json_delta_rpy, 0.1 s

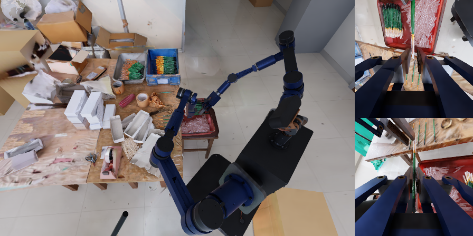R 435 -180 78, 22 69 -69, 71 -60 -37, 5. L 486 -95 89, 29 -24 -93, -71 60 -38, 13. Camera 23 523 1077, 41 -44 -80, -74 -67 -1

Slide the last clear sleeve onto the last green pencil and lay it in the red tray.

{"right": {"grip": 0.03}, "left": {"position": {"x": 0.9, "y": 0.2, "z": -0.1}, "rotation": {"roll": 0.0, "pitch": 0.1, "yaw": -0.4}, "grip": 0.19}}
